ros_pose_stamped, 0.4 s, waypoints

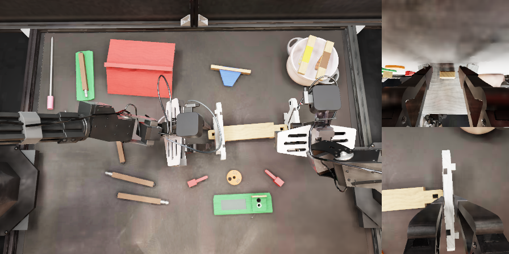R 135 -238 71, 50 0 -87, 4 -100 2, 10. L 123 -33 19, 1 -82 -58, 100 1 -1, 35. Camera 4 -1 705, 20 1 -98, -1 -100 -1
right_pose: {position: {x: 0.1352, y: -0.2376, z: 0.0707}, orientation: {x: 0.966, y: 0.020, z: 0.258, w: 0.006}}
right_gripper: {position: 0.0096}
left_pose: {position: {x: 0.1233, y: -0.0329, z: 0.0187}, orientation: {x: 0.622, y: 0.634, z: -0.325, w: 0.324}}
left_gripper: {position: 0.0352}

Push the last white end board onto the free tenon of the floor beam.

right_pose: {position: {x: 0.1349, y: -0.2291, z: 0.0715}, orientation: {x: 0.966, y: 0.019, z: 0.258, w: 0.003}}
right_gripper: {position: 0.0000}
left_pose: {position: {x: 0.1232, y: -0.0331, z: 0.0186}, orientation: {x: 0.622, y: 0.634, z: -0.325, w: 0.324}}
left_gripper: {position: 0.0366}
